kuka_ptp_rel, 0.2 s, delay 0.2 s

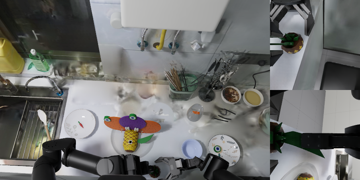R joints -36 -74 87 -101 -31 -32 43, 211 -161 27, -18 89 -41, 98 20 1, 81. L joints -53 26 -94 -132 -47 25 -75, 207 -110 80, 8 -42 -90, -18 89 -43, 25. Camera 52 -26 1252, 45 0 -89, 5 -100 2

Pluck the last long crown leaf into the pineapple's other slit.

R: PTP_REL {A1 0.09, A2 0.48, A3 0.06, A4 -0.04, A5 0.31, A6 0.39, A7 -0.45}
R: GRIP(82.2)
L: PTP_REL {A1 0.23, A2 -0.41, A3 -0.32, A4 0.91, A5 -0.17, A6 -0.19, A7 0.55}
L: GRIP(24.1)
